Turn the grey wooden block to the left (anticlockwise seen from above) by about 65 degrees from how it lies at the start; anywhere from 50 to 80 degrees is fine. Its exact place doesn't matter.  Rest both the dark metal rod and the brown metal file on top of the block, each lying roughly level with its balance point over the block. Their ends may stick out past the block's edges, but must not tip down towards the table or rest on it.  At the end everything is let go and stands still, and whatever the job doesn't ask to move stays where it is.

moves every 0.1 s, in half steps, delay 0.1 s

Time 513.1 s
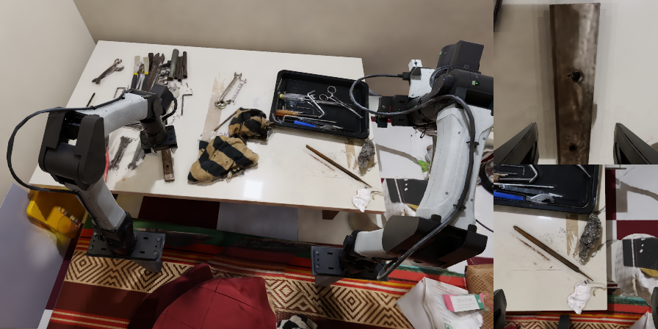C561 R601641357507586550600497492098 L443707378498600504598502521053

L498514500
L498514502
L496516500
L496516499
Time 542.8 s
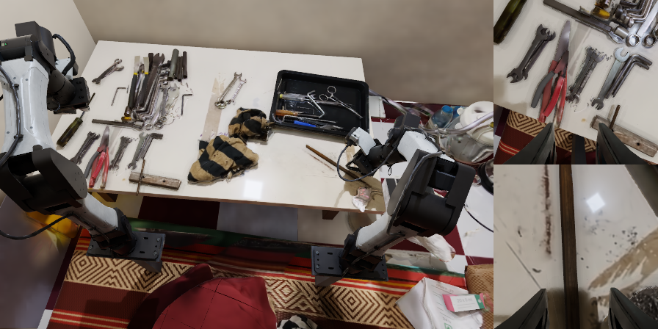C561 R596703361464586535566497575042 L399653380488594531597504526030

R487516496499494506500 L493482511506494499500
R487512496501494506500 L497484508506494497500
R485510496501494506500 L497486508506494497500
R487508496499496506500 L497486508506494497500
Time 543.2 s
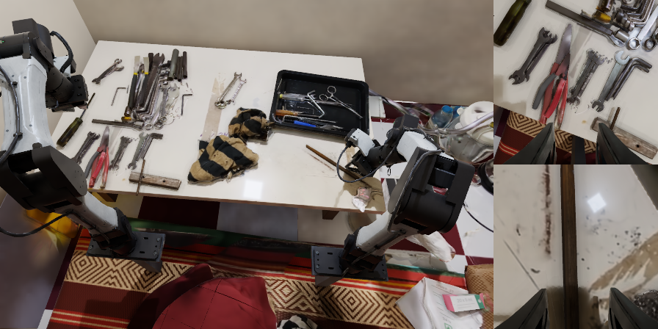C561 R596705361463586534565497576042 L399652380488594531596504527030

R488508498499496506500 L497486506506494497500
R490506497 L499490506504496498500
R492504497 L500494504
R494502499
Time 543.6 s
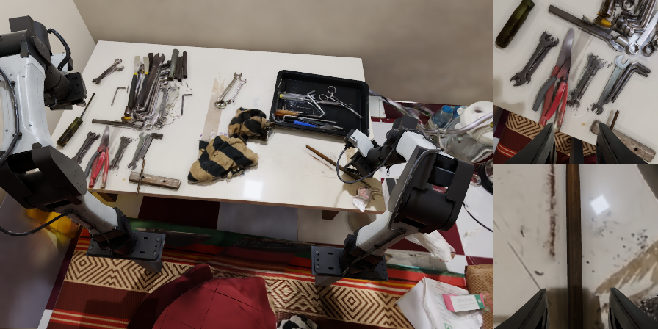C561 R595705361461586534564499577042 L398651381487594533596503529030

hold
hold
hold
hold
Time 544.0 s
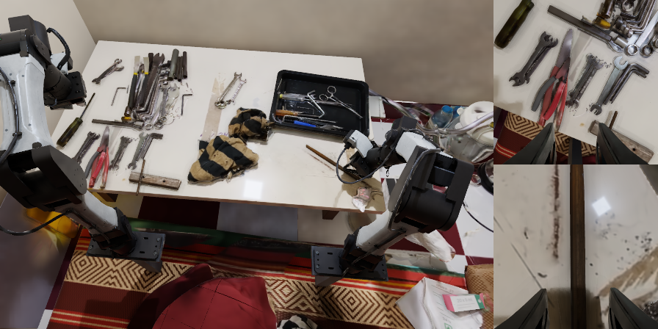C561 R594706361460585533563499577042 L398650381487594533596503529030

hold
R497510504
R491522507502502502500
R487528508
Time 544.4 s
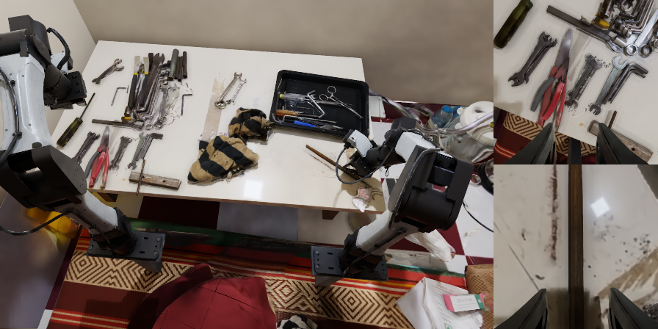C561 R594706362460585534563498578042 L398650381488594533596502529030

R484528504
R490516503
R492514503496504502500
R495514505
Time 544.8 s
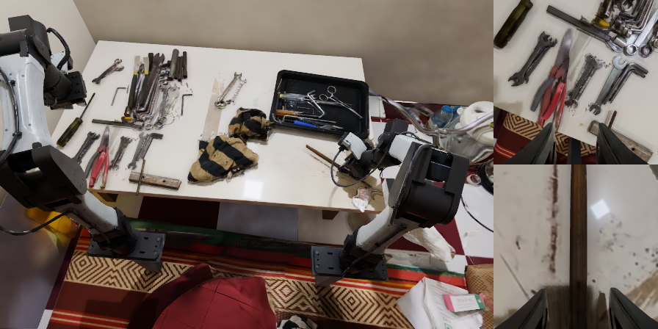C561 R592711363460585535562497578042 L398650381488594533596502529030

R493516505
R492516503498506502500
R494516503498506502500
R494516503496506502500
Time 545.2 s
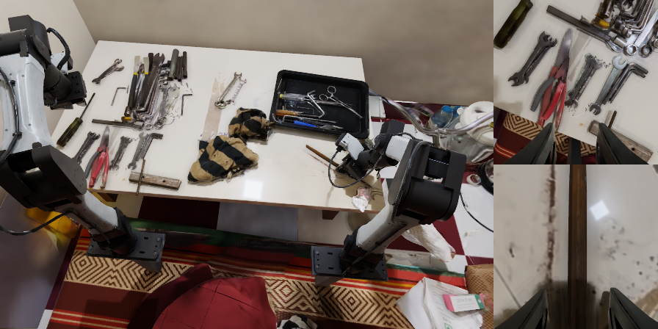C561 R590713364460584535562497578042 L398650381488594533596502529030

R494514501496504502500
R496506500
hold
hold
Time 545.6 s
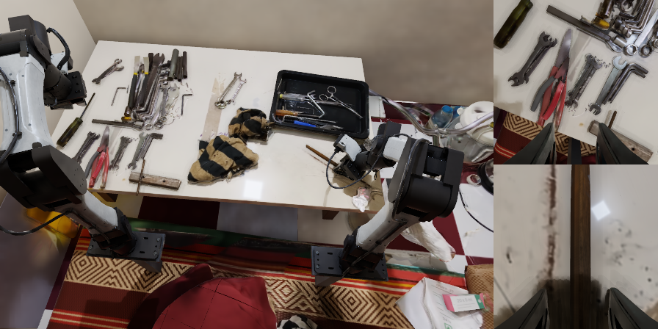C561 R589715364459584535562498578042 L398650381488594533596502529030

hold
R502500500498504500460
R502500500498504500460
R502500500498502500483
R502500500498502500489
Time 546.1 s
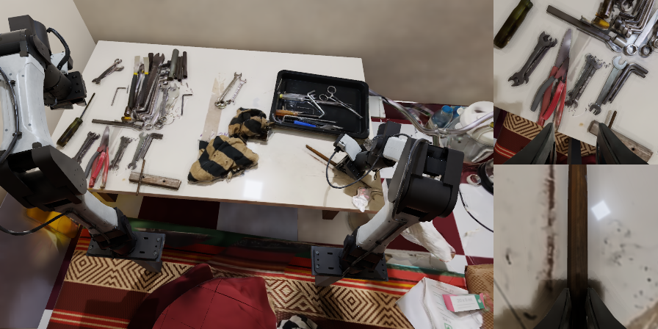C561 R589715364459584535563498578012 L398650381488594533596502529030

R502500500498502500489
R502500500500502500489
hold
hold
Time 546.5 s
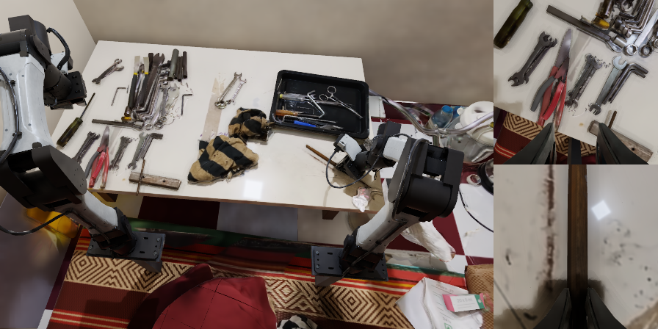C561 R589715364459584535564499577012 L398650381488594533596502529030

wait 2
R502468500
R502438500
R505400507
R512368529515498492490
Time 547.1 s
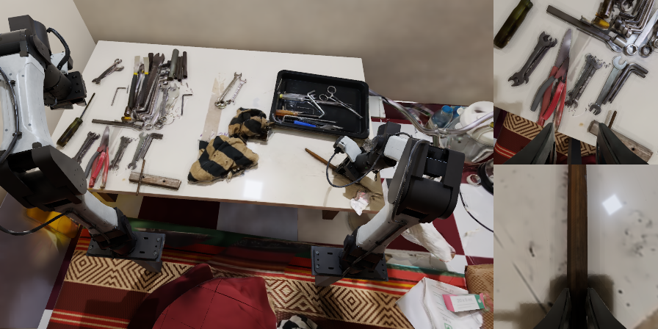C561 R588714360457586529564506577012 L398650381488594533596502529030

R513350541521498491490
R510350535521498493490
R507358527520498496490
R505364524518498496490
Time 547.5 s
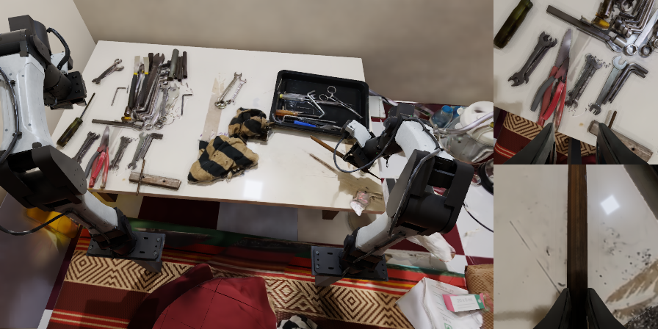C561 R589694362459586528564506576012 L398650381488594533596502529030

R505400524518498496490
R505432524520498496490
R502458514516498496490
R499464510514498496490
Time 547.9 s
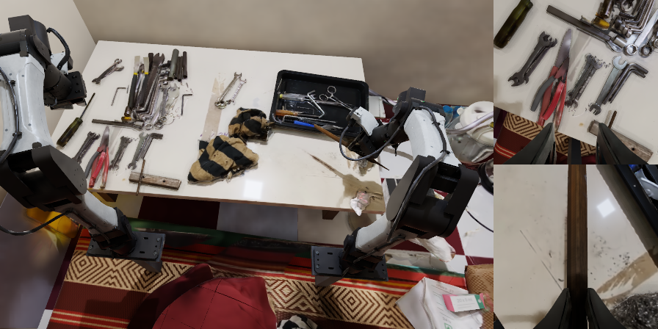C561 R590684363459586530564504577012 L398650381488594533596502529030

R499464510514498496490
R499464510514498496490
R499468510512498499490
R499478508508498499490
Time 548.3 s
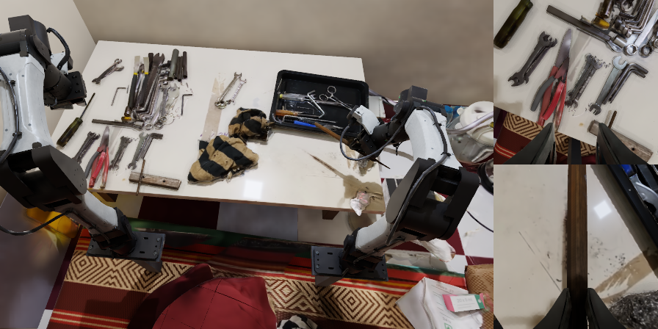C561 R590682364460586533564500577012 L398650381488594533596502529030

R496490502
R496496500
R496498500
hold
hold
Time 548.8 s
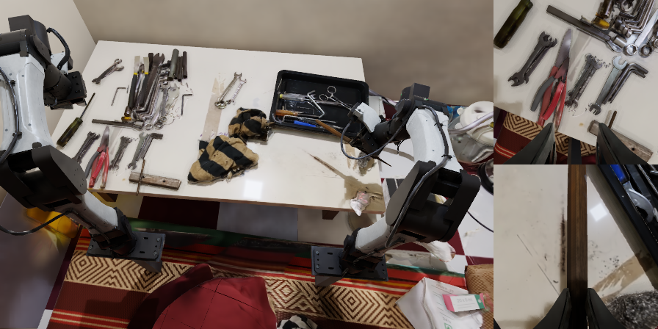C561 R590680365460585534564499577012 L398650381488594533596502529030

hold
hold
hold
R471500498500502500490
R441502493500504502490
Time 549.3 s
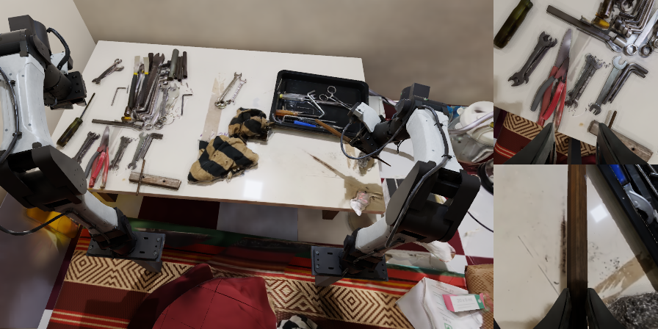C561 R589680365460585535564499577012 L398650381488594533596502529030

R444506491498508502490
R443520479490514503490
R439530481488518503490
R427532477486518502490
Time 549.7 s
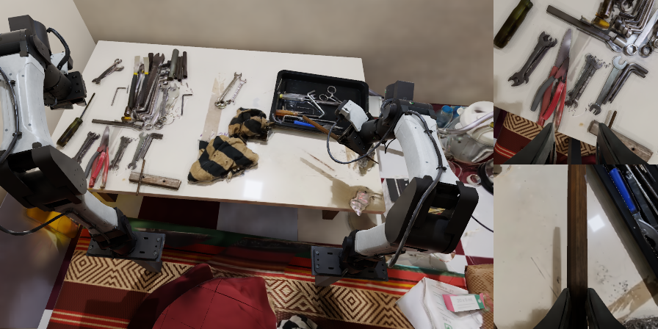C561 R578677365459583538562495578012 L398650381488594533596502529030

R455528481486518502490
R458530483486522500490
R452532486488522500490
R433532480488520500490
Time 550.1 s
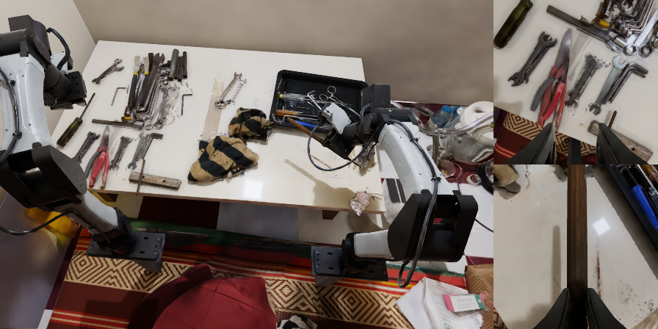C561 R566677363458582538564497577012 L398650381488594533596502529030

R460530485488520500490
R462530489488524498490
R454532490490524497490
R438530486492522497490
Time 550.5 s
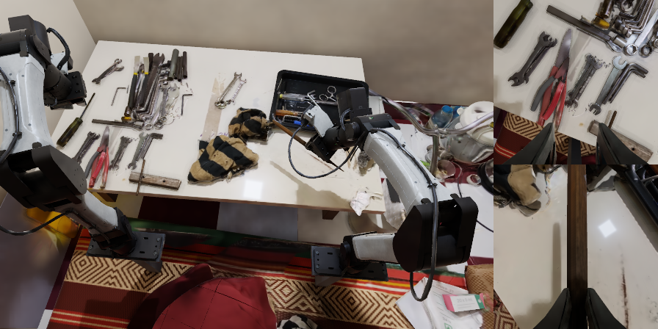C561 R554678361458582538566499575012 L398650381488594533596502529030

R465530490492522497490
R467530492491524495490
R459530495493526495490
R440532491493524495490
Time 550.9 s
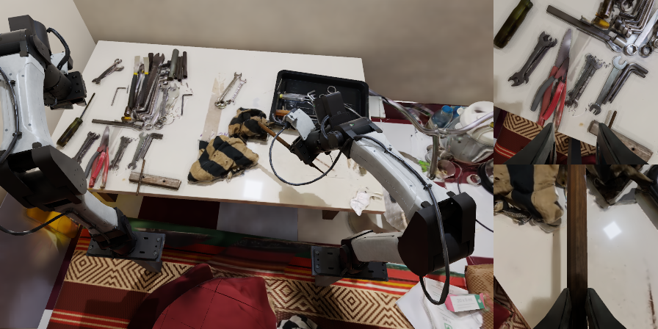C561 R543678359457582539568501573012 L398650381488594533596502529030

R468534498491524495490
R468540502491524493490
R457538507493524493490
R436534504495522493490
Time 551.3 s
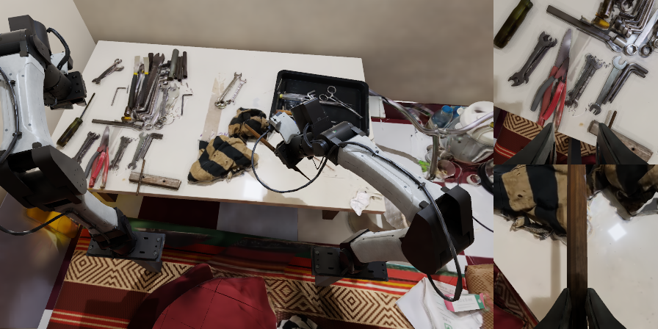C561 R532679356458582539570503571012 L398650381488594533596502529030

R459526509497522492490
R458516517501524496490
R450512520501526496490
R432514517501524496490
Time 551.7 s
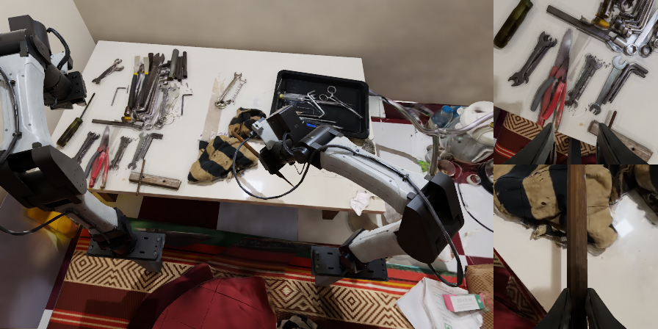C561 R521682353459583538572504569012 L398650381488594533596502529030

R456516518501522496490
R456516520503524496490
R448516519503524496490
R427516515503524496490
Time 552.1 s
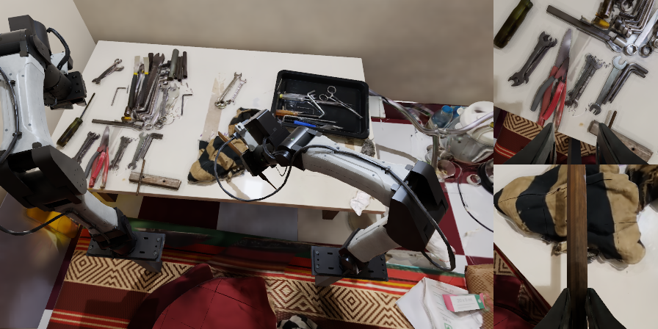C561 R510682352460584538575506566012 L398650381488594533596502529030

R452518518503522496490
R454518520505524495490
R448516521506524497490
R429518515506522497490
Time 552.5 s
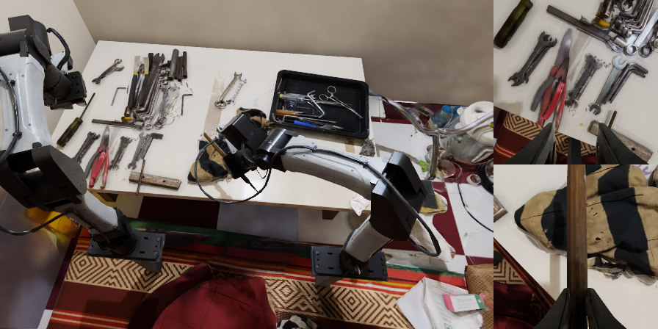C561 R498682350461583539577507563012 L398650381488594533596502529030

R454520516505520495490
R454522518505522493490
R446520521505524493490
R428520517507522495490
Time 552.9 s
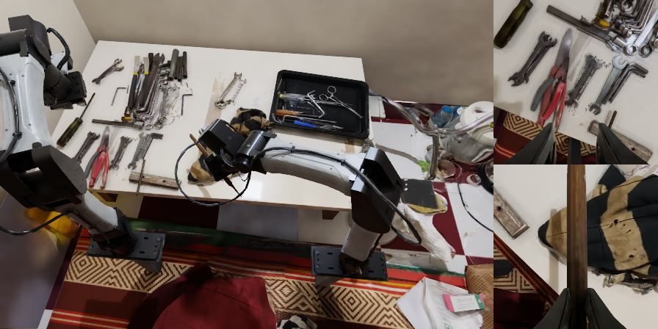C561 R487683349461583540579508561012 L398650381488594533596502529030

R454524516505520495490
R456524516505522495490
R448524519507522493490
R428524517507522495490
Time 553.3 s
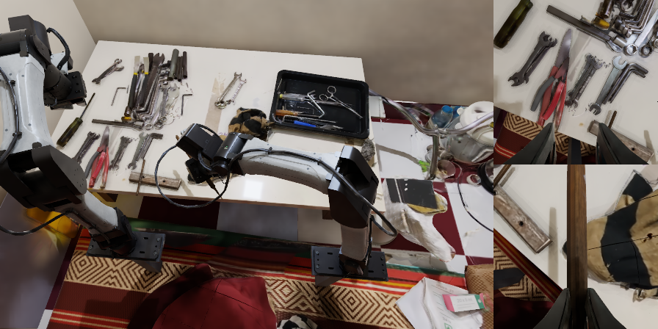C561 R476683348462583541581509558012 L398650381488594533596502529030

R452526516507520495490
R454528518507520495490
R448524521507522495490
R428524519510522497490
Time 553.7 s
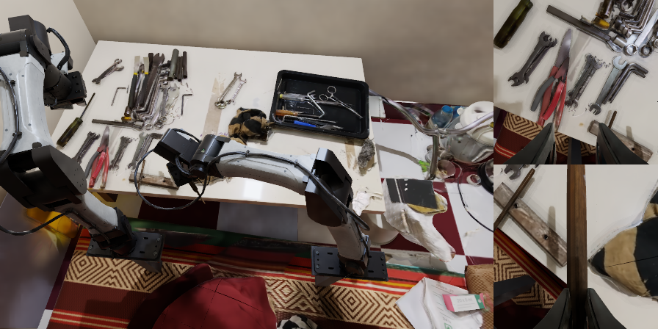C561 R464683346463583541583510555012 L398650381488594533596502529030

R452530516509520495490
R456544516507520493490
R454552520507520491490
R452552522509520493490
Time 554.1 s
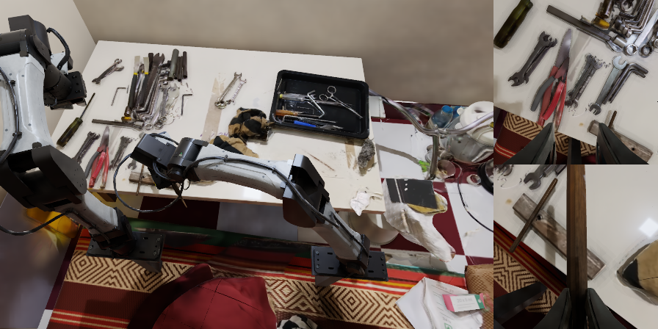C561 R453685345465584542585510552012 L398650381488594533596502529030

R472580520506516487490
R491596521506514485490
R503580526508514487490
R507580527508514487490
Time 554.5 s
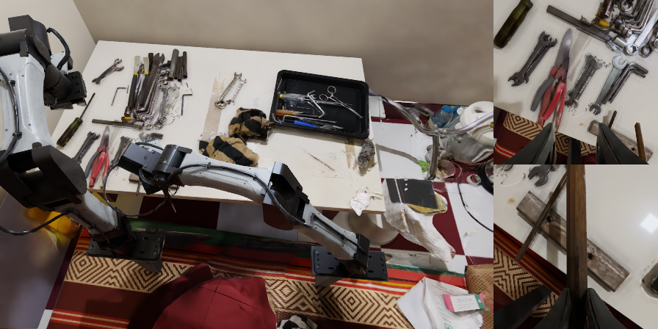C561 R447693344468585541586509550012 L398650381488594533596502529030

R511578525508512487490
R513588525508512483490
R519584522506512481490
R521584522506510483490
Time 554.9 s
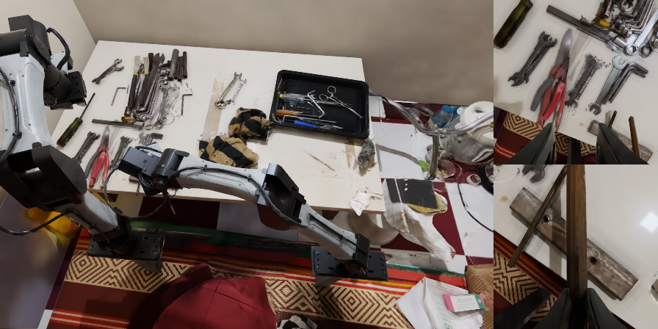C561 R446698344469586541587508549012 L398650381488594533596502529030

R519570522508510485490
R519564522508510487490
R519566522508510485490
R521572522506510485490
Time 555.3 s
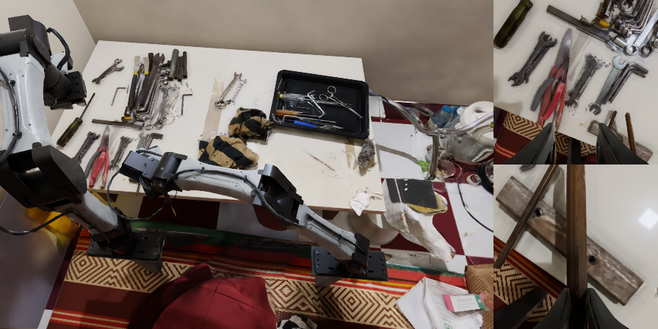C561 R446702344470586541587507549012 L398650381488594533596502529030

R521570522506510485490
R521568522508510485490
R521568522508510487490
R523570521508510487490
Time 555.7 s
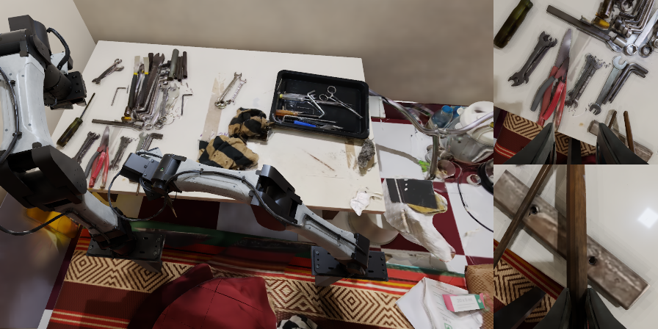C561 R445704344471587541587507549012 L398650381488594533596502529030

R525566519508510485490
R525556519508510485490
R523550521508510487490
R523550519508510487490
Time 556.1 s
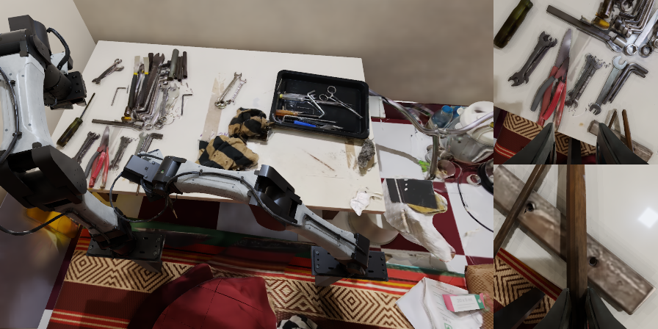C561 R446706344471587541587506549012 L398650381488594533596502529030

R523550519508510487490
R522546517506508487490
R516532516505506491490
R511516511503504496490
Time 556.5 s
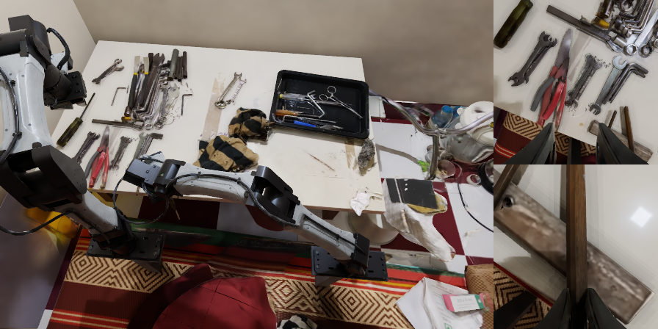C561 R447711346475587543588502547012 L398650381488594533596502529030

R509514507
R508514503
R506512499
R505512495
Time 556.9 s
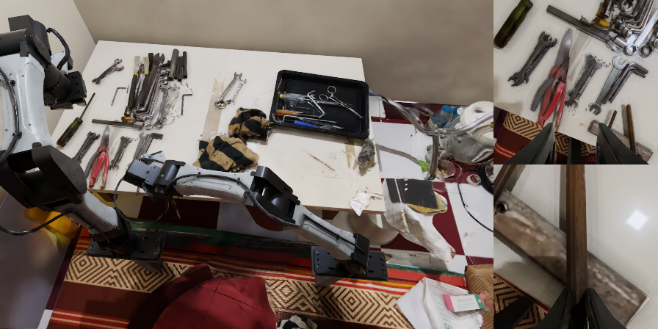C561 R447711347476586546589500546012 L398650381488594533596502529030

R505512495
R505512495
R505512495
R506510497
R506510497
R503510496
R504510498
R504510498
R502510498
R502510498
R502508498
R502508498
R502508500
R502508500
R502508498
R502508498
R502508498
R502506500
R502508498
R502506498
R502506500
R502506500498500498538
R502506500498500498538
R504506500500500498526
